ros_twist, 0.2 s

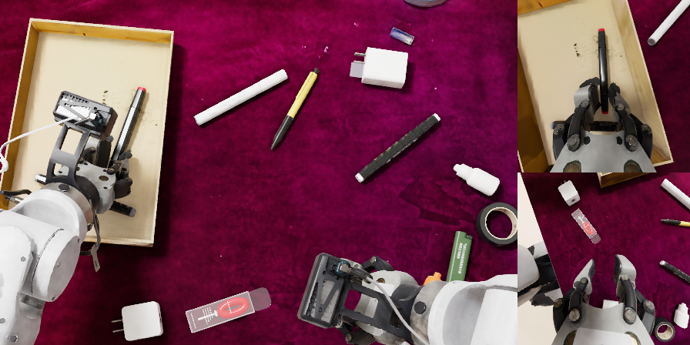R 274 -60 107, 22 64 -73, 95 -32 0, 35. L 464 220 20, 65 -22 -73, -32 -95 0, 14. Camera 218 21 911, 24 0 -97, 0 -100 0

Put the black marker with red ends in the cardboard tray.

right_twist: {linear: {x: 0.000, y: 0.000, z: 0.000}, angular: {x: 0.00, y: 0.00, z: 0.00}}
right_gripper: {position: 0.035}
left_twist: {linear: {x: -0.003, y: 0.007, z: -0.005}, angular: {x: 0.01, y: 0.00, z: 0.00}}
left_gripper: {position: 0.000}
